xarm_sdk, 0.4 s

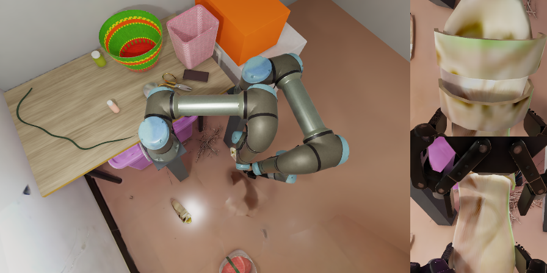R -289 -136 368, 65 40 -65, 25 -91 -32, 69. L -235 -130 380, -10 34 -94, 29 -89 -35, 87. Camera -349 259 1777, 28 -19 -94, -57 -82 0
right.set_servo_cartesian([-288.6, -136.5, 367.8, -153.8, -43.8, -3.6])
right.set_gripper_position(669)
left.set_servo_cartesian([-234.8, -130.1, 380.4, -159.5, -0.5, 17.6])
left.set_gripper_position(848)

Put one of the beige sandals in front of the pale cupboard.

right.set_servo_cartesian([-288.7, -136.7, 367.5, -153.8, -43.8, -3.6])
right.set_gripper_position(286)
left.set_servo_cartesian([-233.5, -134.7, 394.7, -159.5, -0.5, 17.6])
left.set_gripper_position(849)
